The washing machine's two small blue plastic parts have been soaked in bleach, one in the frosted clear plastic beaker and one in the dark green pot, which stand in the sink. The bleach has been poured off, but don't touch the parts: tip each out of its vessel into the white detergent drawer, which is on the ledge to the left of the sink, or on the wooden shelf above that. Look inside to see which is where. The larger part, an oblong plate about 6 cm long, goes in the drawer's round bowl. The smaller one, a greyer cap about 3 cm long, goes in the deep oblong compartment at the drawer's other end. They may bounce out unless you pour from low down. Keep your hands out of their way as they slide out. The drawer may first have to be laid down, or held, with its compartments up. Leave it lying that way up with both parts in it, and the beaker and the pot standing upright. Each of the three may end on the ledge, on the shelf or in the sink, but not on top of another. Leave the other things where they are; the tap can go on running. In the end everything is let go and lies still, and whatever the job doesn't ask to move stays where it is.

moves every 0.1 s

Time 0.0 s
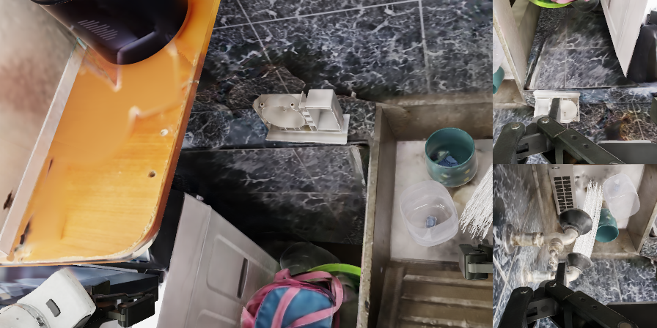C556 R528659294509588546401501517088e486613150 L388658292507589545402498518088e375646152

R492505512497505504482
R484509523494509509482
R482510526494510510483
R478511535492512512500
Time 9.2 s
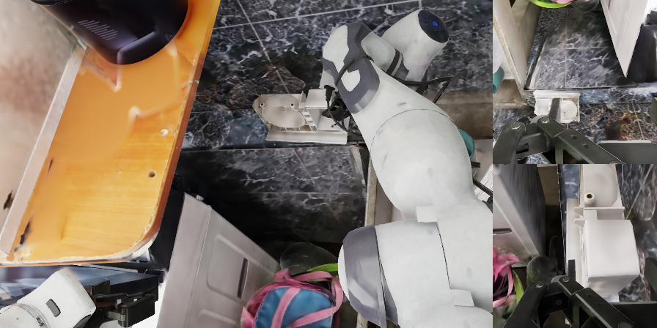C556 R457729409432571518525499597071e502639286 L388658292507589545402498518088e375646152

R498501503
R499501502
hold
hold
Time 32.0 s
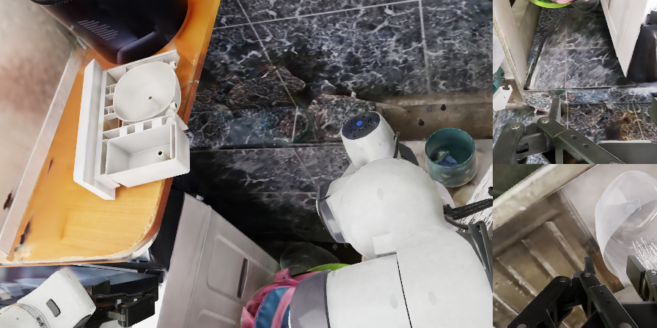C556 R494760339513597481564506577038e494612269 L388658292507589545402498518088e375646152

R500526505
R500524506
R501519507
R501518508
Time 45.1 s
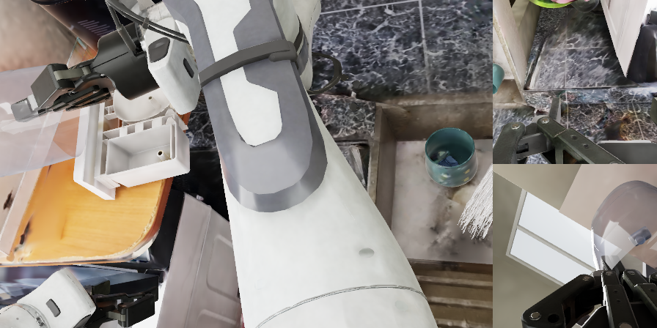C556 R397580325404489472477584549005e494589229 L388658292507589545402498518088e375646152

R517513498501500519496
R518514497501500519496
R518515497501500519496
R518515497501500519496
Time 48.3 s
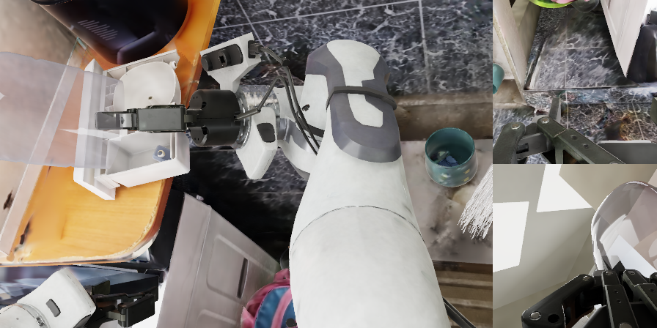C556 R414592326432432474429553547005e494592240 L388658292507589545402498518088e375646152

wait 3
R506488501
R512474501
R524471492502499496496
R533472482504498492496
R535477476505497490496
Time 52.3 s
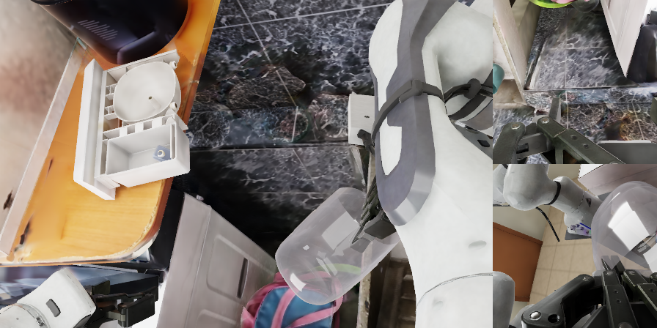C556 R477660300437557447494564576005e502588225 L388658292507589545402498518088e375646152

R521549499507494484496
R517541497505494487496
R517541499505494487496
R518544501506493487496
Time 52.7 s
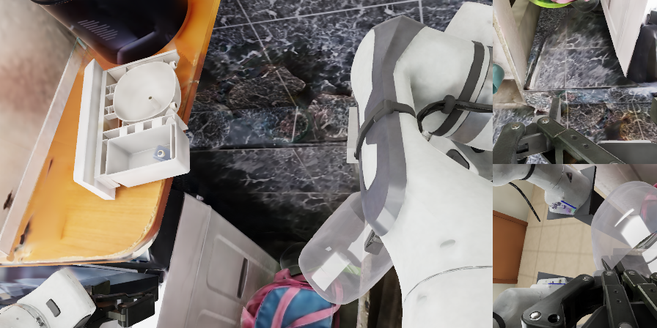C556 R480672302446567449498560580005e502588226 L388658292507589545402498518088e375646152

R521549503508492485496
R518540501506493488496
R518540501506493488496
R520542503507492487496
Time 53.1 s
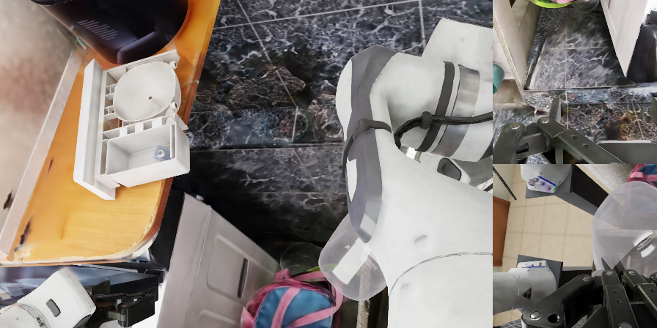C556 R484684305456575451500555584005e501588228 L388658292507589545402498518088e375646152

R522547506508491486496
R518538503507492488496
R518539504507492489496
R519540506508491488496
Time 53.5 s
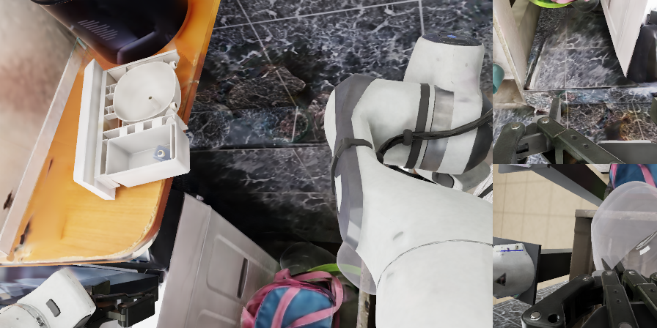C556 R487695308467583455501548588005e500589230 L388658292507589545402498518088e375646152

R522545509509490487496
R518537505507492489496
R518538506507491490496
R519539509508490489496
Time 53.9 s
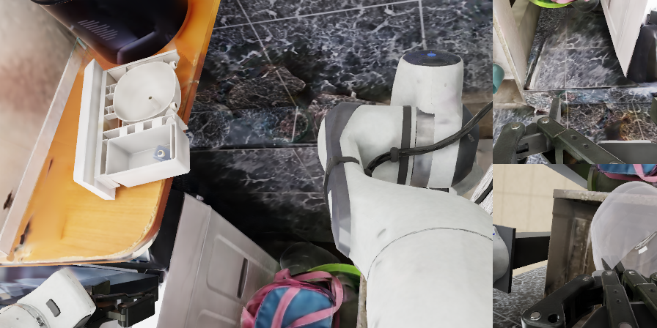C556 R490706312477589460499541591005e500590233 L388658292507589545402498518088e375646152

R521543512509489488496
R517535508507490490496
R516536509507490490496
R517537512508489490496
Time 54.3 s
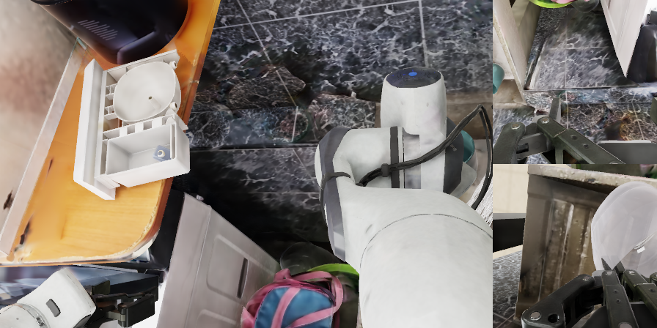C556 R493717317488593466495534594005e499591238 L388658292507589545402498518088e375646152

R519541515510488489496
R516533510508490491496
R515534511508489491496
R515535514508488491496
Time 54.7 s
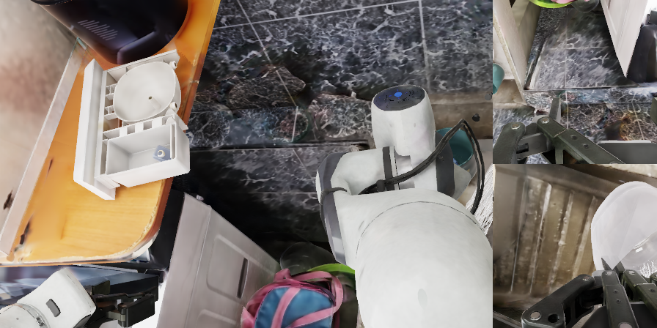C556 R496728323498596474489526596005e499593243 L388658292507589545402498518088e375646152

R516538518510487490496
R513532513508490492496
R513534513508490492496
R514535515508490492496
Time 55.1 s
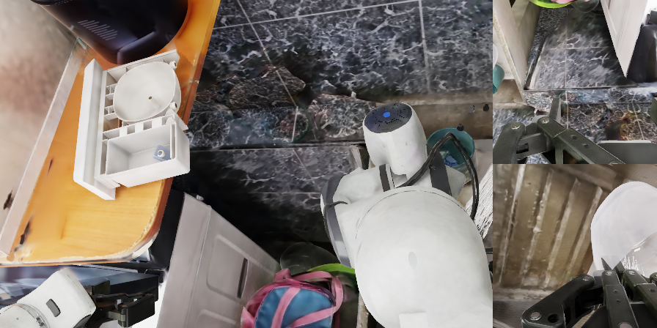C556 R499739328506598482480519596005e498597250 L388658292507589545402498518088e375646152

R515537518510489491496
R514541519510489490496
R512543518510490491496
R509533512507492493496
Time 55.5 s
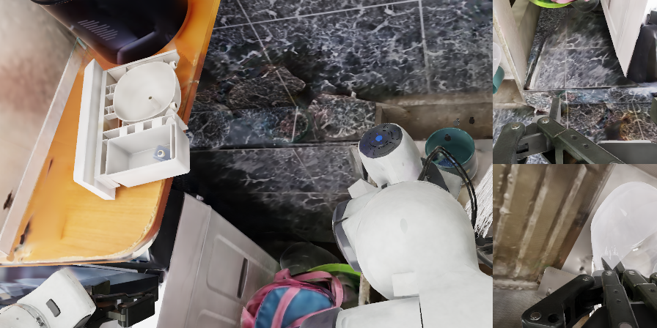C556 R502751335515599493471512595005e497602257 L388658292507589545402498518088e375646152

R507530510506494494496
R508527511505495495496
R507518510505496495496
R505518508504497496496
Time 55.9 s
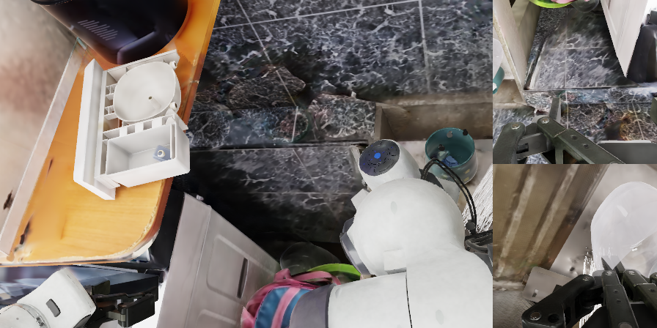C556 R503759337519598497467509594005e495607263 L388658292507589545402498518088e375646152

R504518506503498497496
R503514504502499498496
R503514504
R503513503
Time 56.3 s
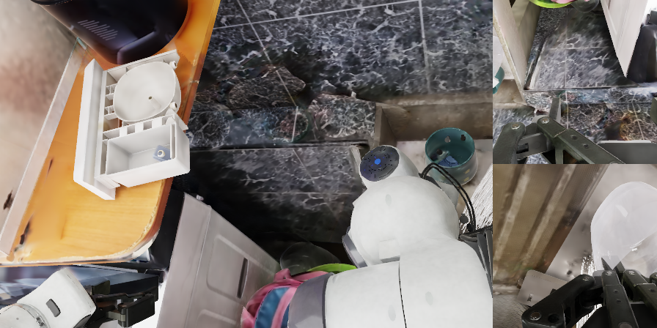C556 R503764337519598497466509594005e494610267 L388658292507589545402498518088e375646152

R503510503
R503510503
R503509502
R502508502
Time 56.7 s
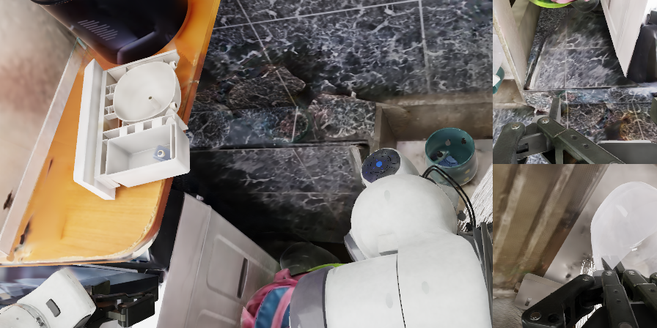C556 R503767337519598497466509594005e494612269 L388658292507589545402498518088e375646152

R502508502
R502508502
R502507502
R503504502
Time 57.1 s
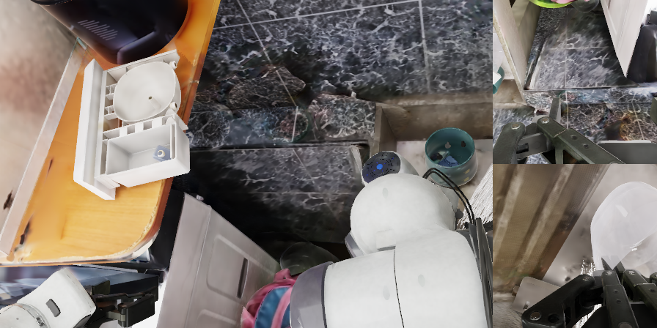C556 R503769338519598497466509594005e494614270 L388658292507589545402498518088e375646152

R503502502
R503500502
R503501502
R503501501
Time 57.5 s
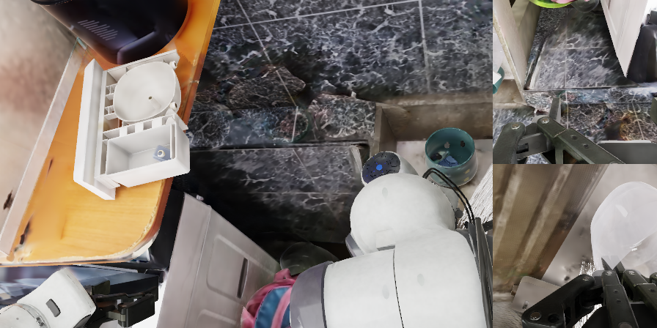C556 R504770338520598498466509594005e494614270 L388658292507589545402498518088e375646152

R502501501
hold
hold
hold
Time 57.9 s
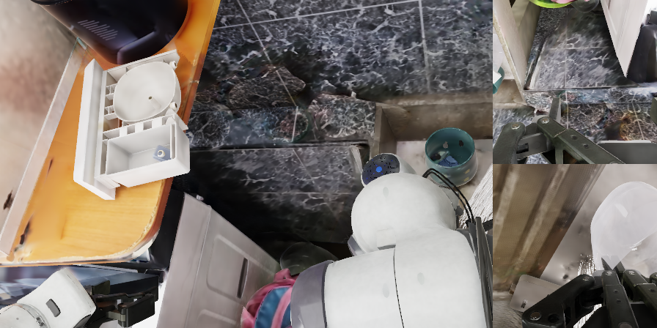C556 R504770338521598499466508594005e494614271 L388658292507589545402498518088e375646152

hold
R500499499500500500534
R500499499500500500534
R500499498500500500533
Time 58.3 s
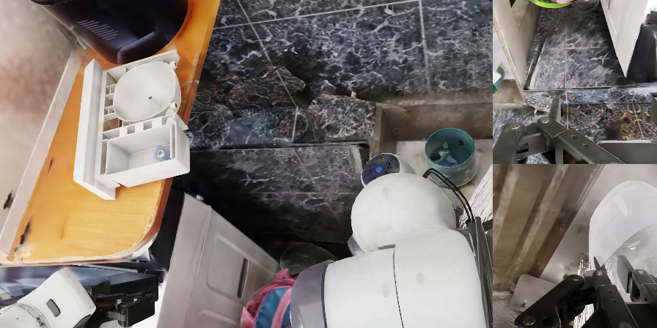C556 R504770338521598499466508594026e494614271 L388658292507589545402498518088e375646152

R499499498500500500519
R499500498500500500506
R499500498
R500500498
R500500498
R500500498
R500500498
hold
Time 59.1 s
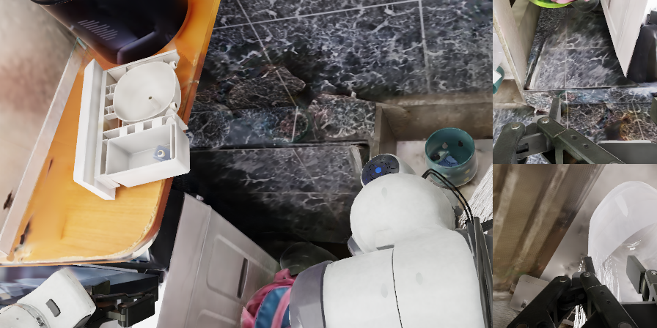C556 R504770338521598499466508594038e493614270 L388658292507589545402498518088e375646152

hold
R500488499
R500476500
R500465500
R500456498
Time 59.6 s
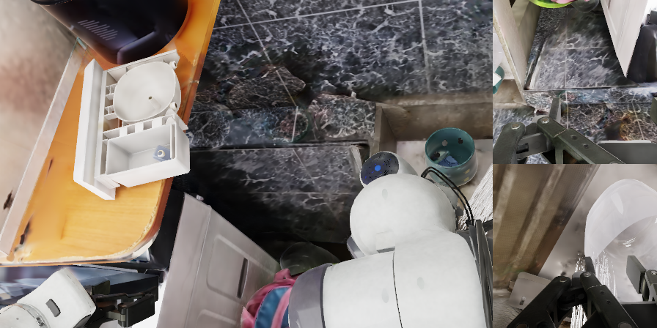C556 R504767340521598501466506594038e494612269 L388658292507589545402498518088e375646152

R501458501499508501500
R500463506499515503500
R498474511499522504500
R496484516500525505500
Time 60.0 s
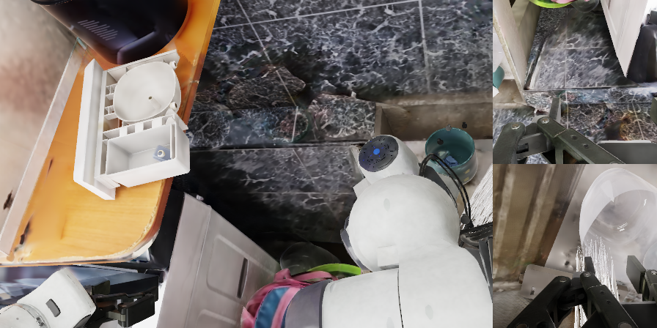C556 R505757342520598500479504598038e494608264 L388658292507589545402498518088e375646152

R495491521500527505500
R495495524500527505500
R495498526500527506500
R495501527499527506500
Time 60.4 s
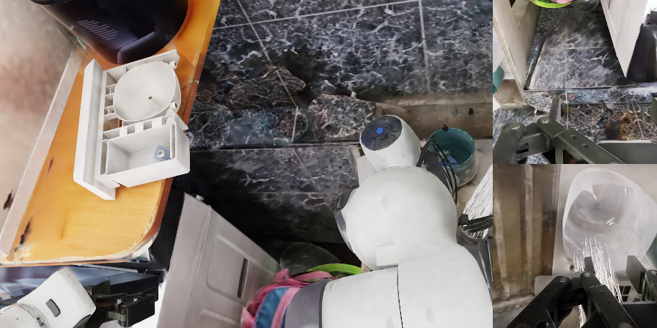C556 R505754347517599498505501600038e494608265 L388658292507589545402498518088e375646152

R496504528499527506500
R496505529499527506500
R497505531500527506500
R497505532500527506500
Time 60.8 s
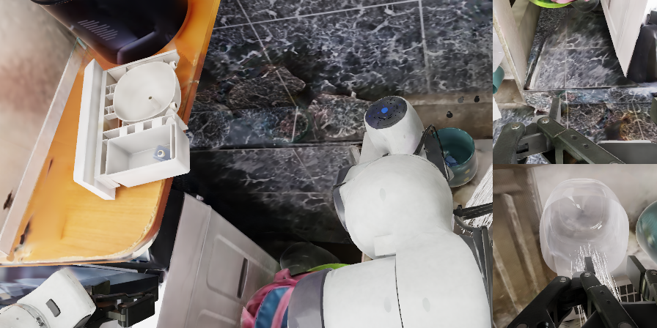C556 R504754354512599496531500595038e494612268 L388658292507589545402498518088e375646152

R499505533500527506500
R500505535500527507500
R501503535500527507500
R501502534500527507500
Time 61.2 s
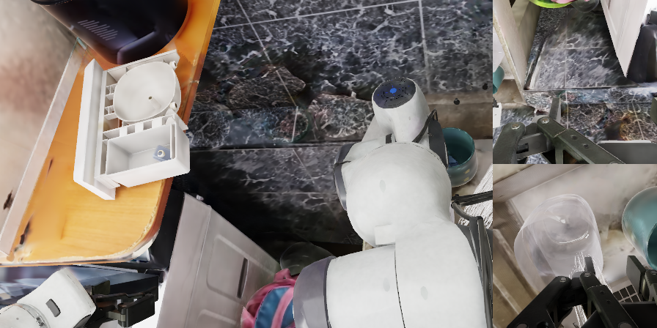C556 R505754362508600496556499583038e494616272 L388658292507589545402498518088e375646152

R501500533500527507500
R500499532500527507500
R499498531500527507500
R499497531500527507500
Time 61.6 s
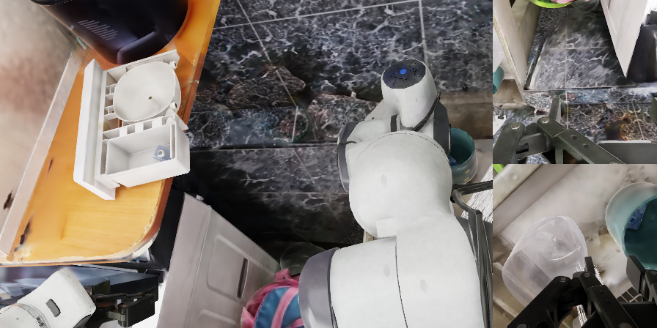C556 R507753370504600497576499565038e494620275 L388658292507589545402498518088e375646152

R499497530500527507500
R498498529500525507500
R497500523499519507500
R495505518499513507500
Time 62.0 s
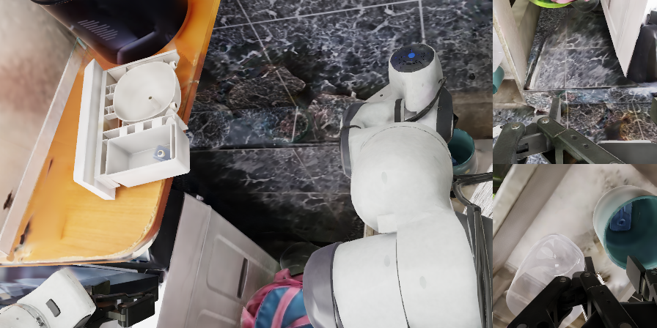C556 R508752376501600499589499546038e494623277 L388658292507589545402498518088e375646152

R494510514499510506500
R494512512499508506500
R495512511499507506500
R495511512499506506500
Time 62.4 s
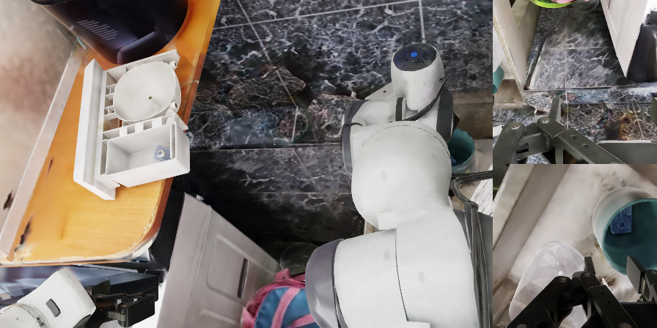C556 R508754378500600499592500539038e494626279 L388658292507589545402498518088e375646152

R495511512499506506500
R495510512499506505500
R495507510499504505500
R495505509499503505500
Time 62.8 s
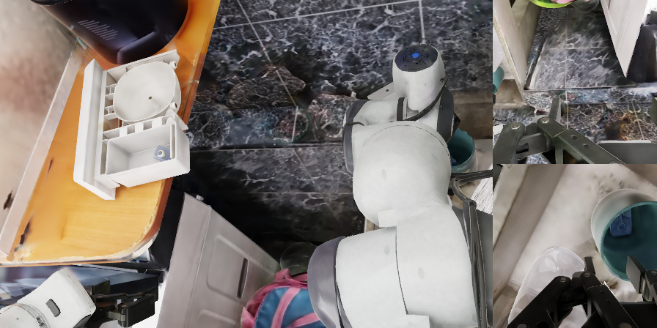C556 R508757379500600499594500535038e494628280 L388658292507589545402498518088e375646152

R494503507499502505500
R494501507499502506500
R494501506499501506500
R494501506499501505500
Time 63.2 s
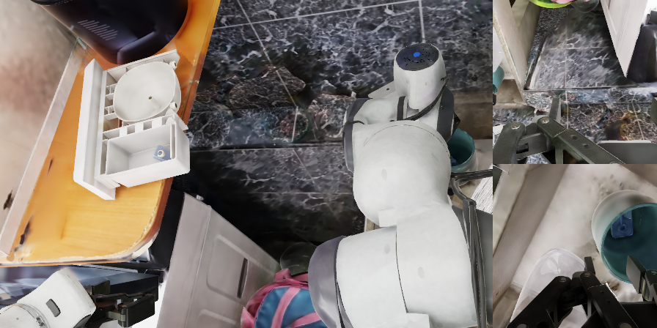C556 R508757380499600499594502534038e494629281 L388658292507589545402498518088e375646152

R495501505499500504500
R496502504500499503500
R497502502500498503500
R498501500
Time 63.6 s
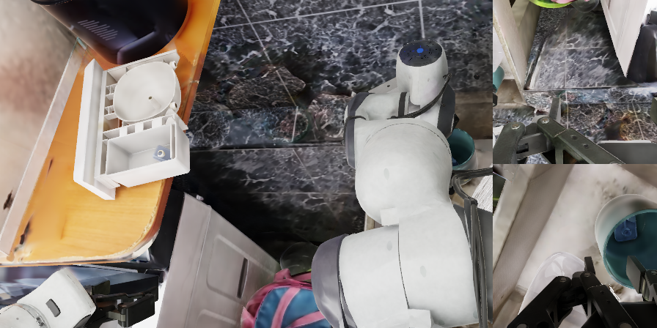C556 R507758381496600498594505533038e495630282 L388658292507589545402498518088e375646152

hold
hold
R499498499
R499498499
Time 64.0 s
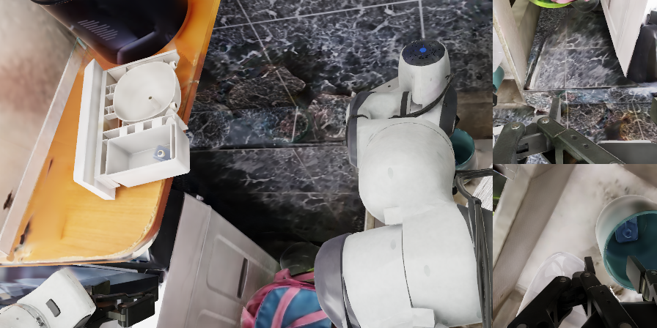C556 R507758381495600498594506534038e496631282 L388658292507589545402498518088e375646152

R499498499
R500498499
R500498499
R500498499
R500498499
R500506498
R500514497
R500522497
R501529497
R501526499
R502526502
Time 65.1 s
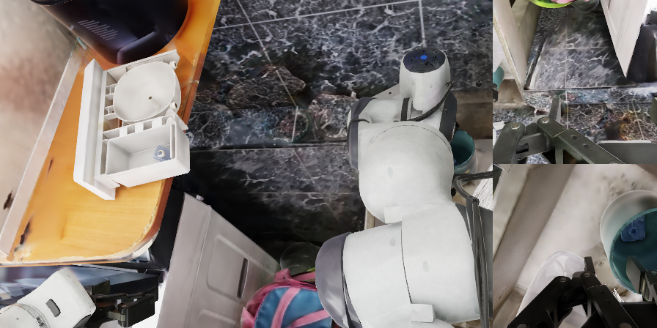C556 R507762379494600496594507534038e495632283 L388658292507589545402498518088e375646152

R502523504
R502521506e495516507
R502517507e494514506
R502516507
